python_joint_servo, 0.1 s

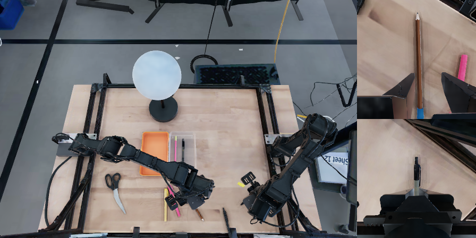R joints 56 93 48 -48 -1 23, -201 -324 36, 4 -2 -100, -83 -56 -2, 9. L joints -20 142 125 -58 14 36, -226 -38 71, -33 -17 -93, -53 85 3, 29. Camera -296 2 1033, 41 1 -91, 1 -100 -1
right.servo_j([0.984, 1.626, 0.845, -0.834, -0.012, 0.399])
right.gripper.move(0.009)
left.servo_j([-0.342, 2.474, 2.188, -1.004, 0.250, 0.637])
left.gripper.move(0.029)

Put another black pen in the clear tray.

right.servo_j([0.862, 1.526, 0.977, -1.056, -0.002, 0.213])
right.gripper.move(0.000)
left.gripper.move(0.030)
